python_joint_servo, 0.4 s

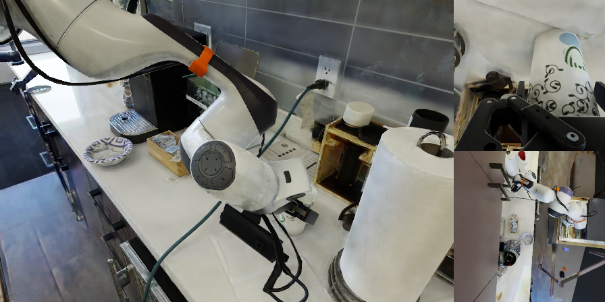R joints 4 34 -32 -107 100 147 -110, 688 -277 72, 71 8 -70, -13 99 -1, 82. Camera 255 -579 553, 52 66 -55, 79 -61 1
arm.servo_j([0.067, 0.596, -0.552, -1.868, 1.743, 2.560, -1.928])
arm.gripper.move(0.082)

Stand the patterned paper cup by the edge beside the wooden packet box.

arm.servo_j([0.084, 0.526, -0.564, -1.887, 1.633, 2.574, -1.832])
